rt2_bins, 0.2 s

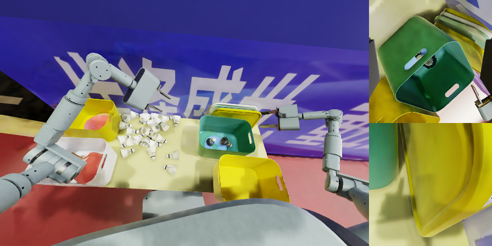R 512 -631 205, 41 66 -63, 89 -43 14, 88. L 593 -15 364, 6 -61 -79, 58 -62 53, 68. Base. Head -11 58. Camera 170 -13 850, 51 -15 -85, -18 -98 6

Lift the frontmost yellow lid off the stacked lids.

0 126 132 128 130 130 131 1 127 126 127 121 115 103 57 128 128 128 128 128
